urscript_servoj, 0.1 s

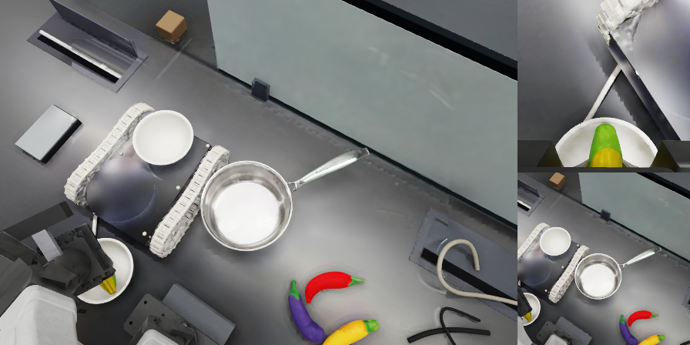R joints 90 70 26 -24 12 25, 18 204 42, 21 38 -90, 88 -48 0, 29. Camera 162 -48 668, 28 16 -95, 54 -84 2
servoj([1.5635, 1.2180, 0.4543, -0.4123, 0.2107, 0.4448])
rq_move(156)

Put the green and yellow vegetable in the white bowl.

servoj([1.5536, 1.2291, 0.4508, -0.4068, 0.1873, 0.4244])
rq_move(255)
